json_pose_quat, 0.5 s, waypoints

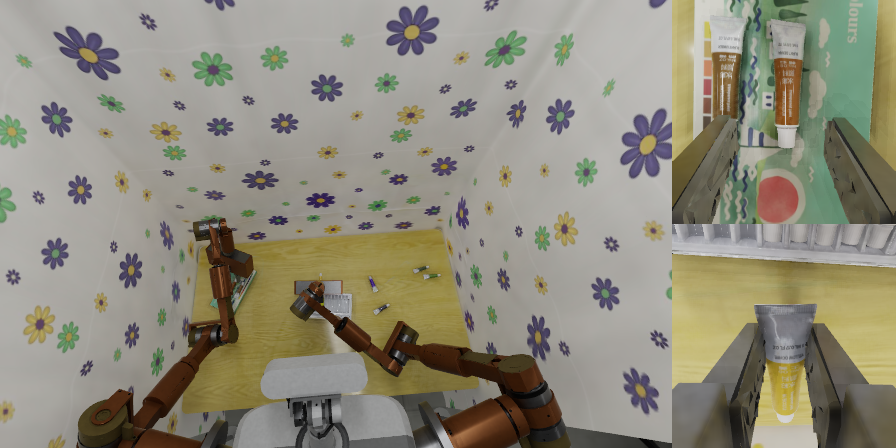R 422 4 74, 31 -1 -95, 7 100 1, 13. L 482 327 62, -30 14 -94, 43 90 0, 31. Camera 75 -36 1255, 45 -3 -89, -8 -100 -1
{"right": {"position": [0.422, 0.004, 0.074], "rotation": [0.158, 0.036, 0.987, -0.001], "gripper": 0.013}, "left": {"position": [0.482, 0.327, 0.062], "rotation": [0.162, -0.219, -0.961, -0.036], "gripper": 0.031}}

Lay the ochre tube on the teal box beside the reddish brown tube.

{"right": {"gripper": 0.006}, "left": {"position": [0.505, 0.153, 0.078], "rotation": [0.140, -0.147, -0.979, -0.012]}}
